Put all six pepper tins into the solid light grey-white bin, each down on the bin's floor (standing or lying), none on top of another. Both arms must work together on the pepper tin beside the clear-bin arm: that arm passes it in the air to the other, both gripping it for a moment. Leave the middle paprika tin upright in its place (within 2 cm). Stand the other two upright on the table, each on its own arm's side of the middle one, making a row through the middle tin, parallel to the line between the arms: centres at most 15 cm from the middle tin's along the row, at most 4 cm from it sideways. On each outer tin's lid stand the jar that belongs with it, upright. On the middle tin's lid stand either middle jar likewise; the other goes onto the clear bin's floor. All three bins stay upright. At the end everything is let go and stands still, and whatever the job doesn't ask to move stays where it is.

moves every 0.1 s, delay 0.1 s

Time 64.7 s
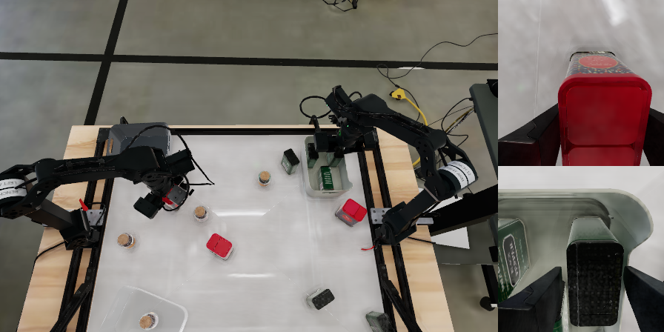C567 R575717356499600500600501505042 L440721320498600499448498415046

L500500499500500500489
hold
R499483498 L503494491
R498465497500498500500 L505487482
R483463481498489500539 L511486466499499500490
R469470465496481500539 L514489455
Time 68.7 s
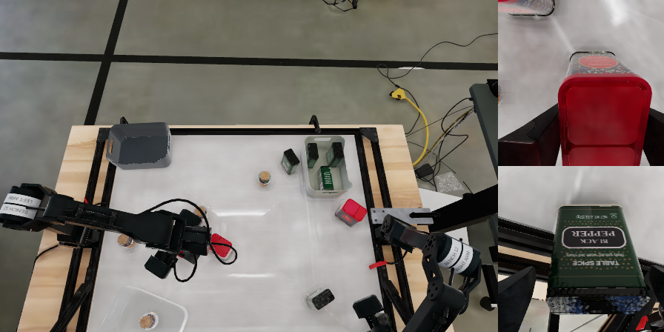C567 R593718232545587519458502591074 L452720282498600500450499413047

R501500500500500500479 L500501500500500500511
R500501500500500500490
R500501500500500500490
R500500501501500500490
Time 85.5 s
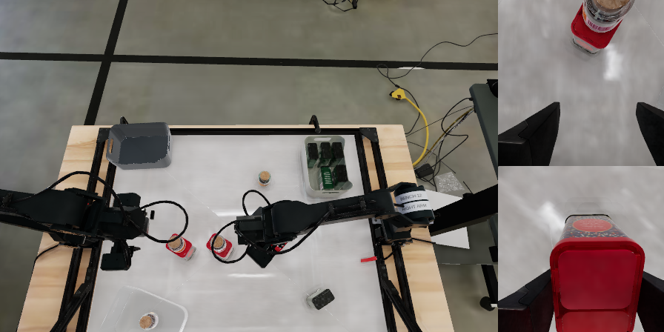C567 R518713285498600500567501574046 L431697284522597497500496400053

R478499493
R494500497
hold
hold
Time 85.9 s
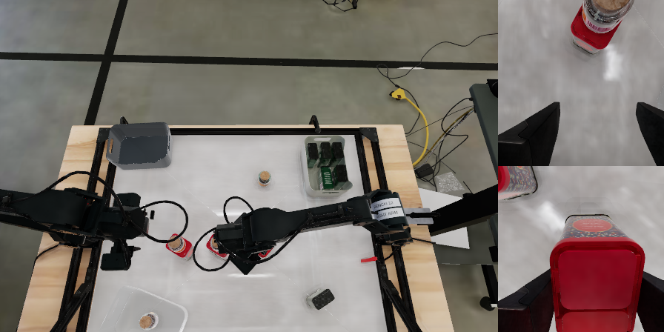C567 R511713282499600500568500573046 L431696284522597496500496400053

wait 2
R499507501
R498515501499501500490
R499516500
R499513500
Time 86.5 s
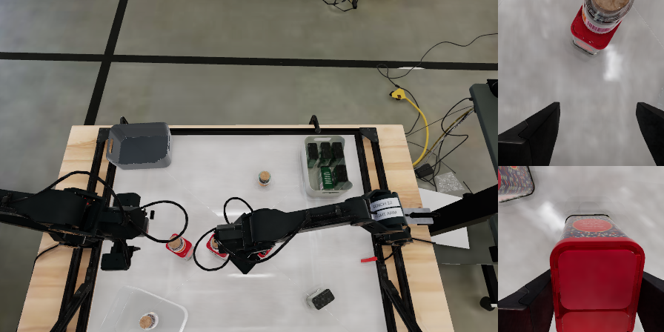C567 R510717283499600500569501573046 L431696284522597496500496400053

R500507500
R500505500
R500503500500500500514
R500502500500500500514
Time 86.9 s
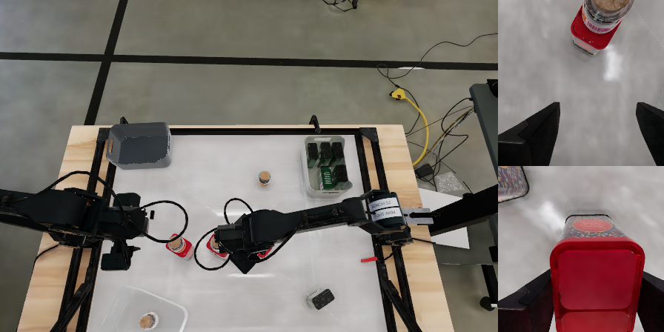C567 R510719282499600500569501573048 L431696284522597496500496400053

R500501500500500500511
hold
hold
hold
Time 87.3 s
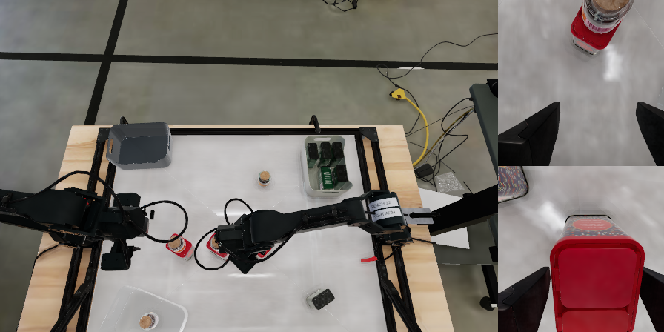C567 R510719282499600500569501573059 L431696284522597496500496400053

R500481500
R501462500
R503453515500498500506
R505455530500496500506
R506476551501493500500
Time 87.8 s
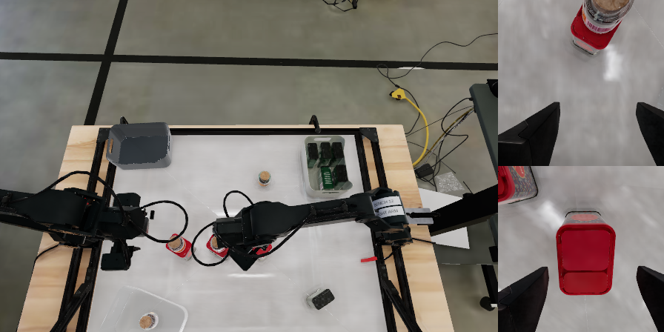C567 R511705286499600499568501573062 L431696284522597496500496400053

R508497563501491500500
R508514568501490500500
R508520567501490500500
R507522564501490500500
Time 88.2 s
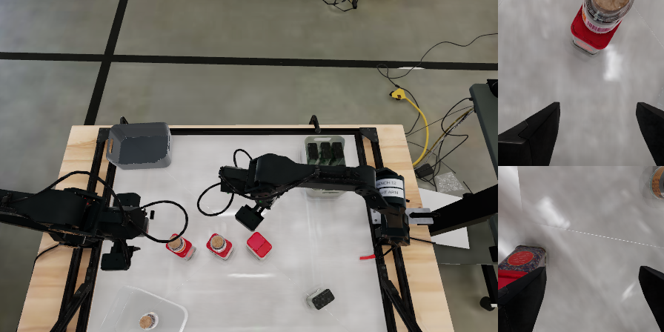C567 R514705314499600499557502582064 L431696284522597496500496400053

R507522564501491500500
R506518552501493500500
R505514540501494499500
R501507520500497500500
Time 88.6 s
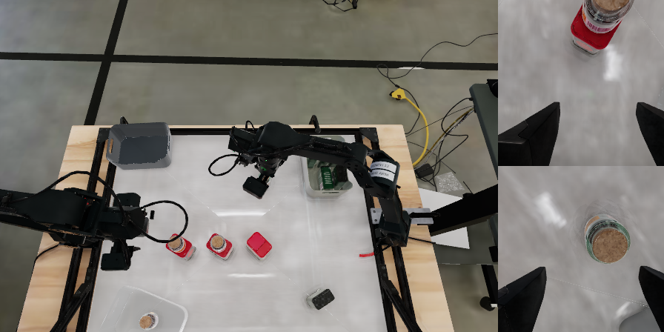C567 R516712334499600499549501587064 L431696284522597496500496400053

R500502507
hold
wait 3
R499512500
R498523501
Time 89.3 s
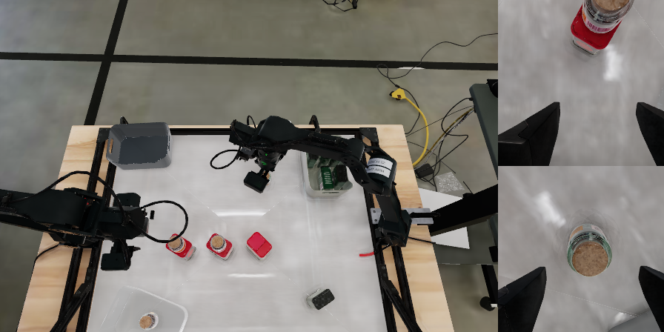C567 R516714337499600499548501588064 L431696284522597496500496400053

R499529500
R500528500
R500521500
R500515500
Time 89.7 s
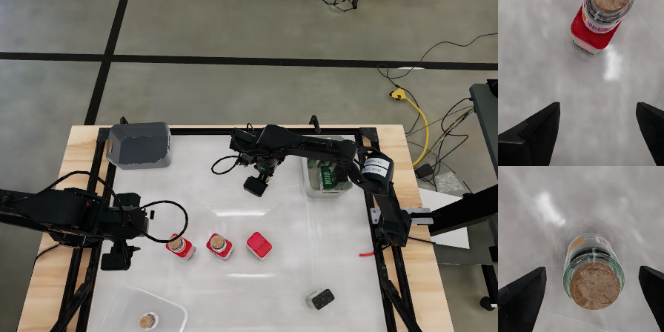C567 R516724337499600499548501588064 L431696284522597496500496400053

R500507500501500500466
R500503500501500500466
R500501500500500499478
R501501500500500499490
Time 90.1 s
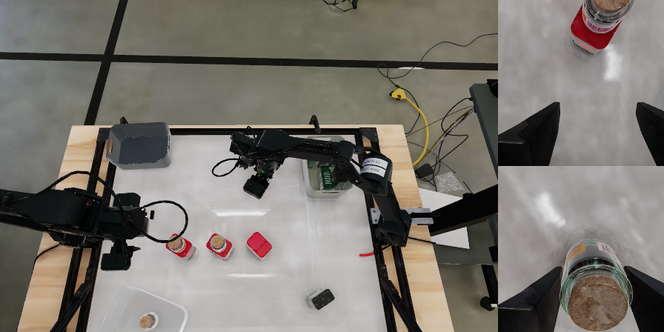C567 R516727337499600499548501588041 L431696284522597496500496400053

R500500500500500500490
R501500499500500500490
hold
R500486493
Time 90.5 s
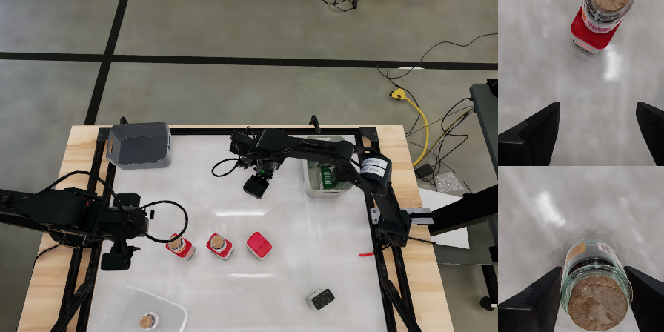C567 R516727337499600499548501588041 L431696284522597496500496400053

R500472485
R497463468
R495463454
R495468445499500500490
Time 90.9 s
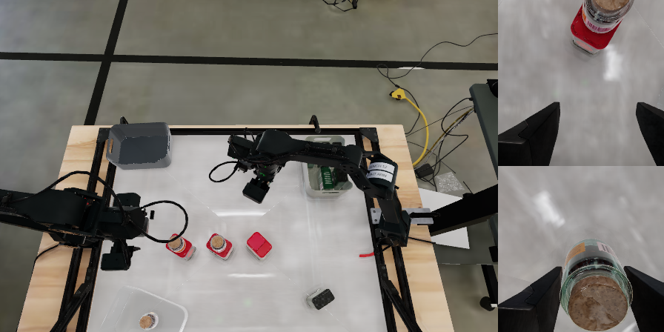C567 R515716328500600499548501588041 L431696284522597496500496400053

R495472443
R494475441
R495475440
R495478440
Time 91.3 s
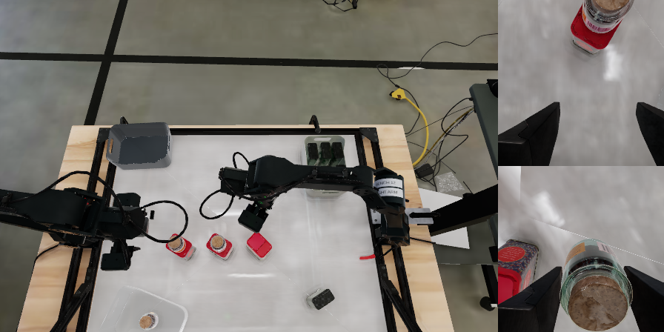C567 R513705305500600499548501588041 L431696284522597496500496400053

R494480441499500500490
R495493456
R497504470
R498507487
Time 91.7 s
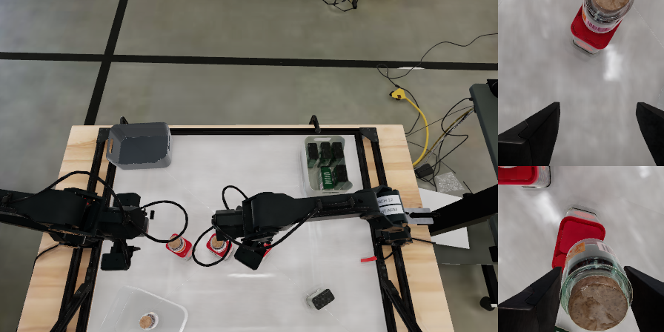C567 R511700284500600499548501588041 L431696284522597496500496400053

R499503496
hold
hold
hold
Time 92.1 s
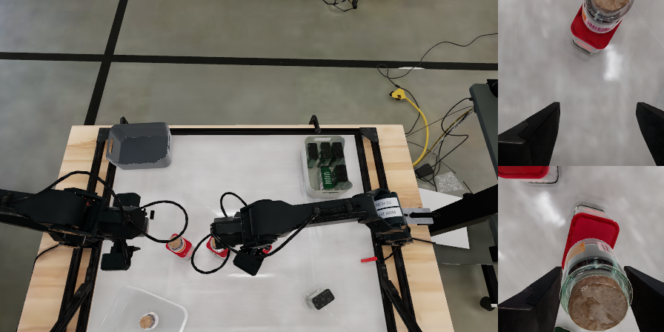C567 R510701283500600499548501588041 L431696284522597496500496400053

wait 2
R500506500
R499514500
R499514500
R500510500
R500506500
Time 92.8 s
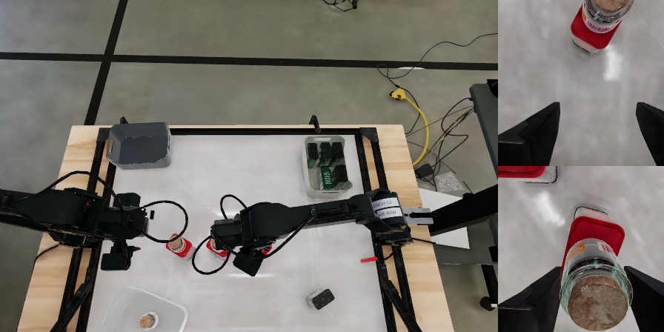C567 R510706282500600499548501588041 L431696284522597496500496400054

R500504500
R500502500500499501515
R500501500500499501515
R501501500500500500511
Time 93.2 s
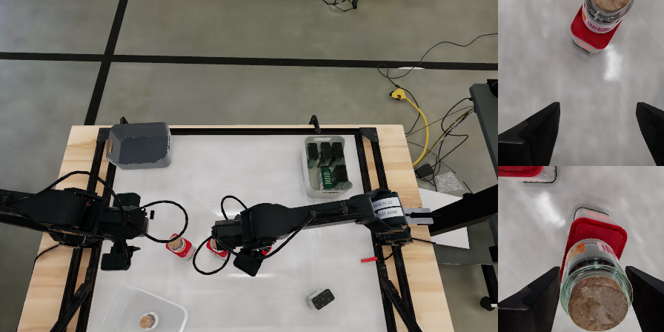C567 R510707282499600499548501588048 L431696284522597496500496400054

hold
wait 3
R502484498
R504467497500501500500
R518464485499506500526
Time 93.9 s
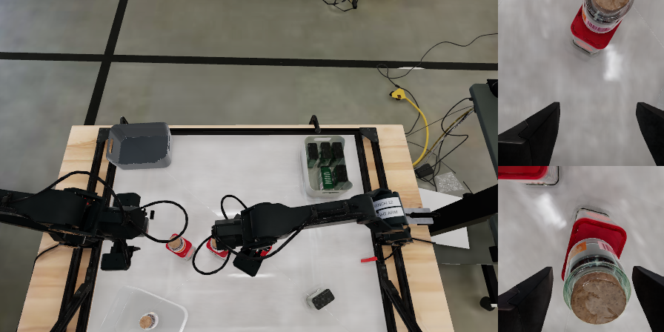C567 R510703282499600499548502588054 L431696284522597496500496400054

R531472474499512500526
R541493463499516499515
R546508460499517499500
R548520459499518499500
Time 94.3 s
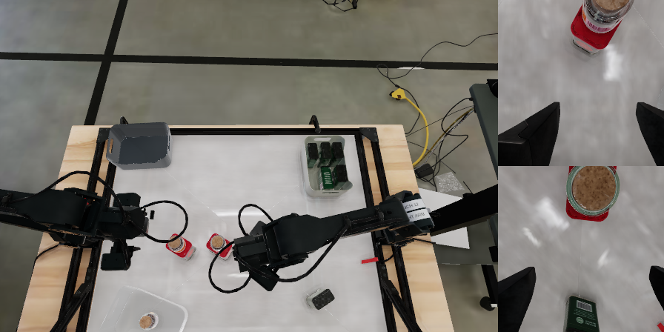C567 R524695271499600499562501579079 L431696284522597496500496400054

R546523459499518500500
R545524459499517499500
R544523460499517499500
R536519468500514499500
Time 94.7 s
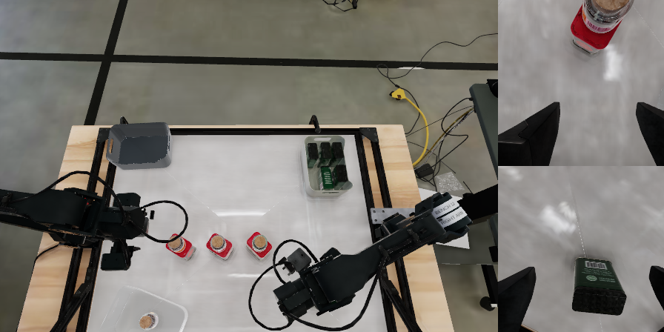C567 R543703255500600500579500562079 L431696284522597496500496400054

R527514476500511500500
R513506489500505500500
R504502496
hold
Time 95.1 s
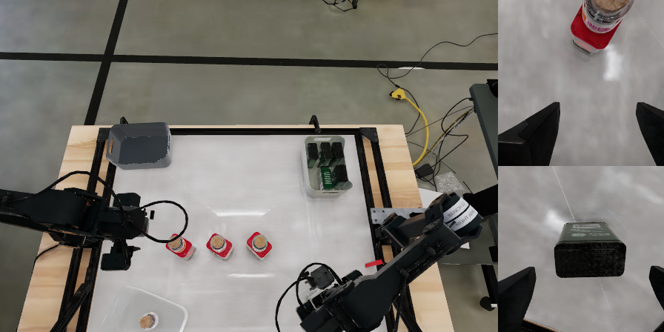C567 R552708247500600500586500551079 L431696284522597496500496400054

hold
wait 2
R500509499
R499519499500499500500
R499523499
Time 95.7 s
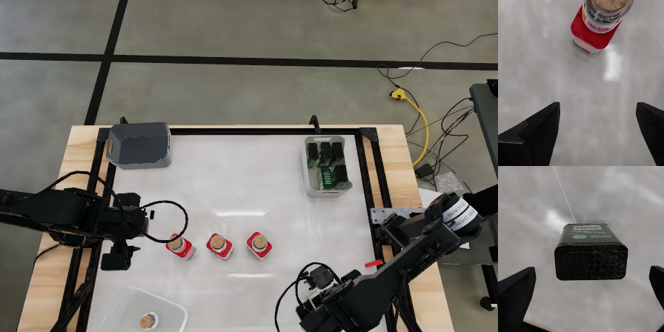C567 R552711247499600500586501551079 L431696284522597496500496400054

R499522499
R500516500
R500511500
R500505500500500500468
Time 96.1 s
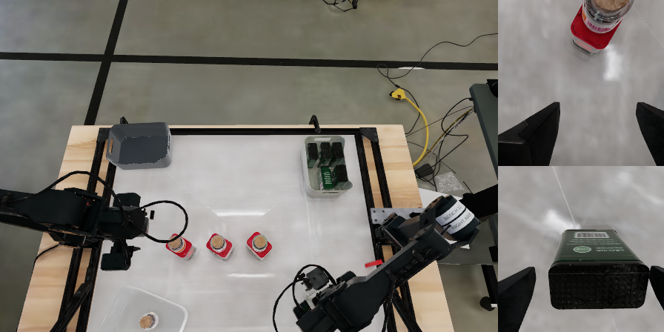C567 R552717247499600500586501552079 L431696284522597496500496400054

R500503501500500500468
R500501500500500500479
R501501500500500500490
R500501501500500500490
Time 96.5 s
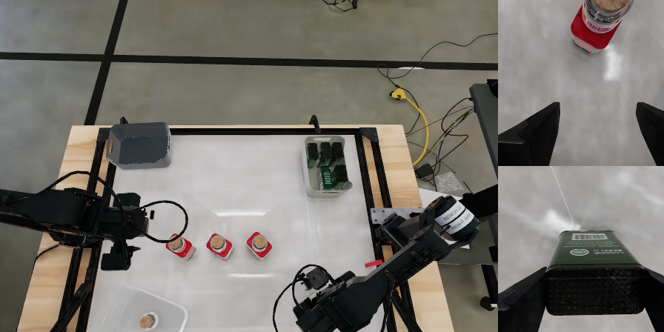C567 R552718247499600500586501552058 L431696284522597496500496400054

R500501501500500500490
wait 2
R499494518500494500490
R498487536500488500490
R498480553501482500490
R499477561501478501490
R499475566501477501490
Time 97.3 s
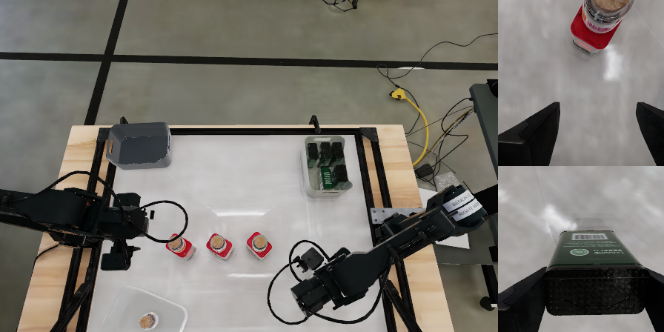C567 R551713262499600499575501566058 L431696284522597496500496400054

R501475566501477501490
R502474565501478500490
R503474565501478500490
R505474565501478500490
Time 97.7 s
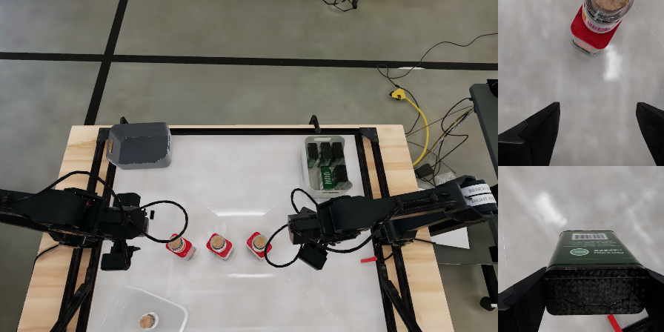C567 R551701292501600499547501588058 L431696284522597496500496400054

R506474566501477501490
R507473565501477501490
R508474564501477500490
R509482562501478500490
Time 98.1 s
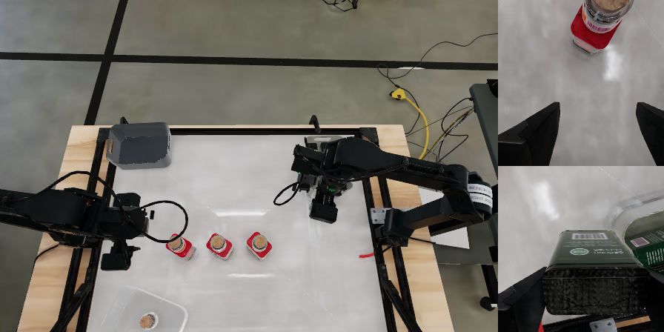C567 R552692315500600498521502598058 L431696284522597496500496400054

R510491560501479500490
R507509541501486500490
R503523521501492500490
R501518507
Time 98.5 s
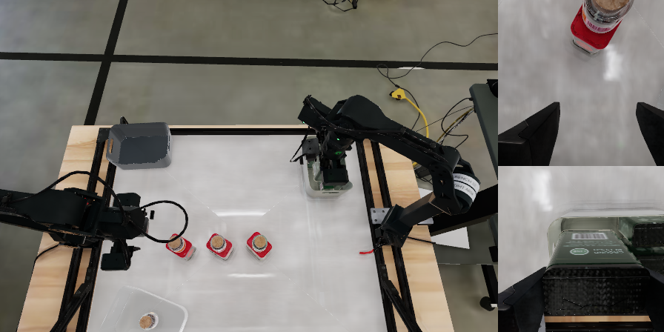C567 R556691335500600499497501600058 L431696284522597496500496400054

R500506502
hold
hold
hold
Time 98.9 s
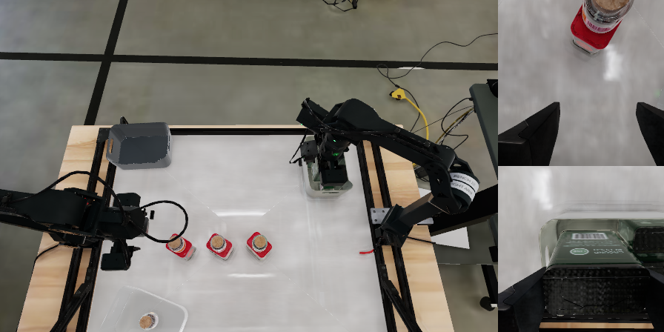C567 R556695336501600498495502600058 L431696284522597496500496400054

hold
R500513500
R499526500
R500534500
R499535501
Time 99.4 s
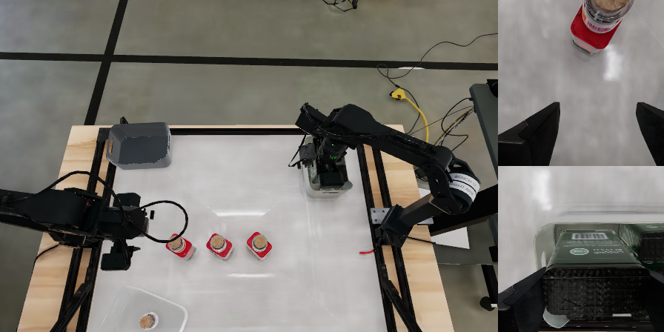C567 R556701336500600499495501600058 L431696284522597496500496400054

R499534501
R499532500
R500524500
R501518500
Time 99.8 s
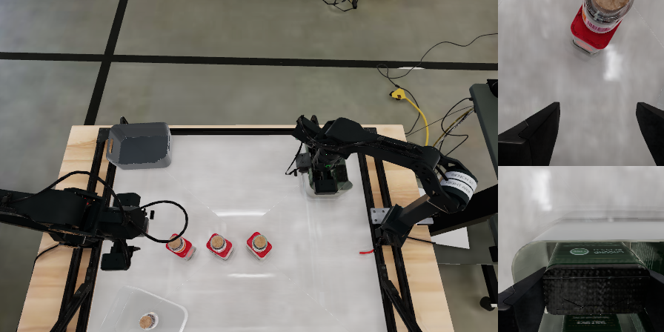C567 R555715336500600499495501600058 L431696284522597496500496400054

R500511500
R500508500
R500504500500500499514
R500502500500500499510
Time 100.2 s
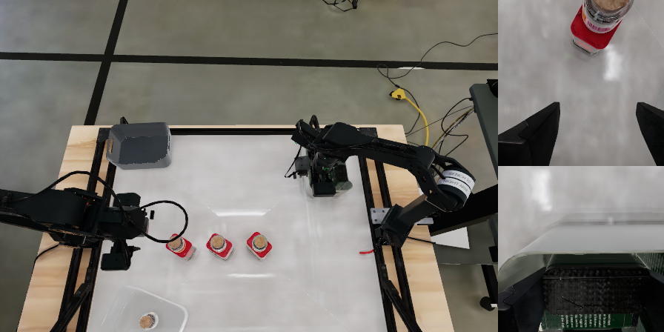C567 R556718336500600499495501600060 L431696284522597496500496400054

R500501500500500500506
hold
hold
hold
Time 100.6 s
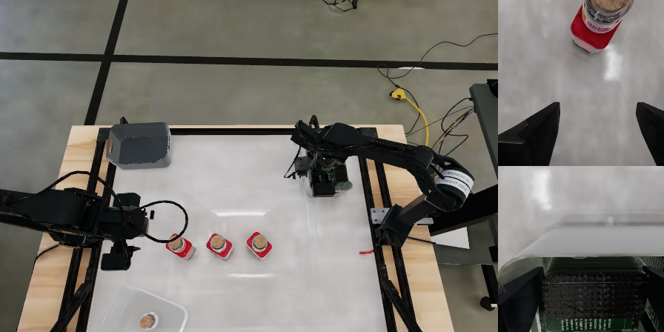C567 R555718336501600499495501600067 L431696284522597496500496400054

hold
R503481498
R505461497501500501500
R517448487505500507500
R529448477509500511500
R532466474510500512500
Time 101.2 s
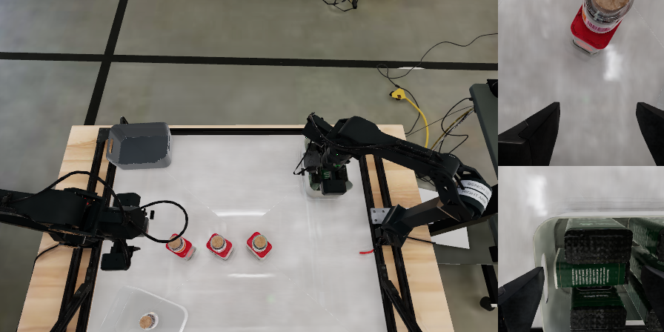C567 R562700332492600505496494600067 L431696284522597496500496400054

R529482476510500511500
R517495487506500506500
R505498496
hold
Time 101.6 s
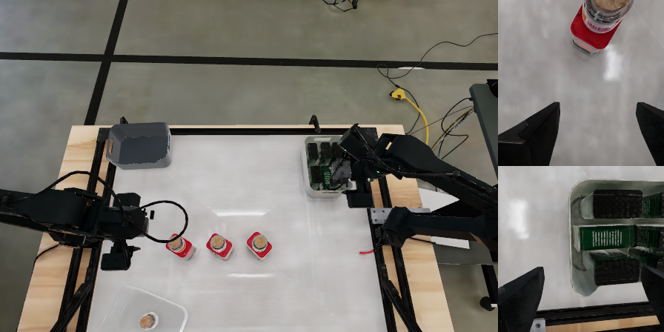C567 R569695325483598513496486599067 L431696284522597496500496400054

hold
hold
hold
hold
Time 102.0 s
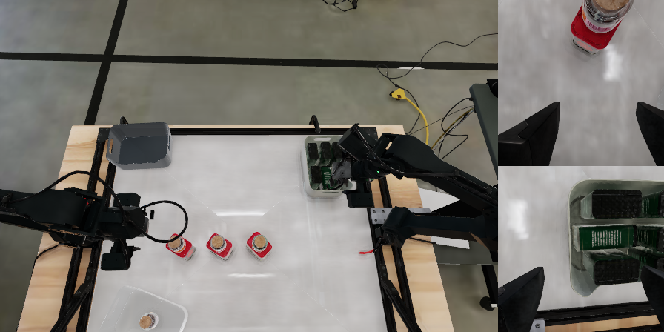C567 R569695325483598513496486599067 L431696284522597496500496400054

hold
hold
hold
hold
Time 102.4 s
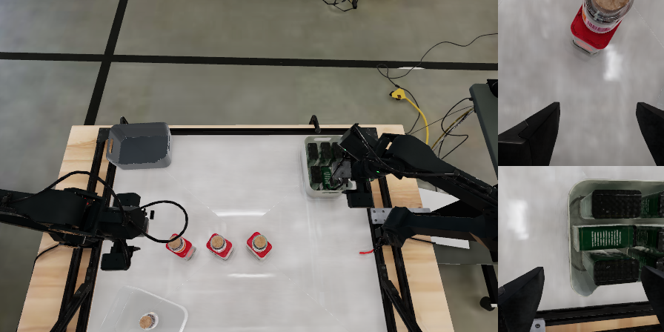C567 R569695325482598513496486599067 L431696284522597496500496400054

hold
hold
hold
hold
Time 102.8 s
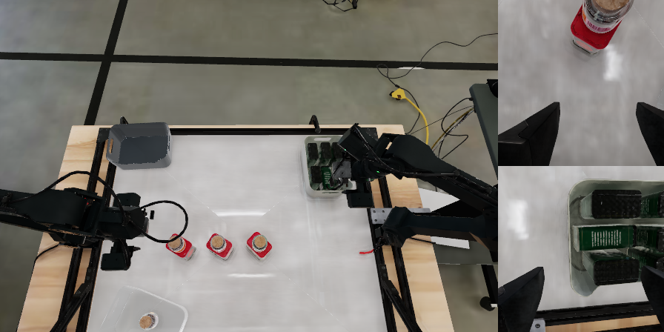C567 R569695325482598513496486599067 L431696284522597496500496400054

done
